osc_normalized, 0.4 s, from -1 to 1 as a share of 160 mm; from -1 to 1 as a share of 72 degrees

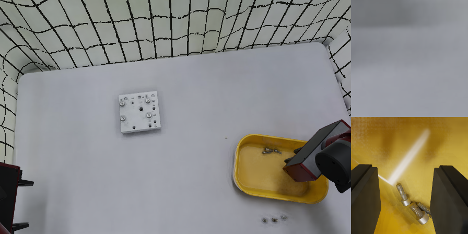R 448 -237 66, 0 0 -100, -62 78 0, 29. L 378 433 132, 0 0 -100, 100 -2 0, 78. Camera 376 111 720, 30 -5 -95, -7 -100 3

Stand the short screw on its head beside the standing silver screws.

[0.061, -0.002, -0.232, 0.002, -0.004, 0.017, 0.72, 0.000, 0.000, 0.000, 0.000, 0.000, 0.000, -0.99]
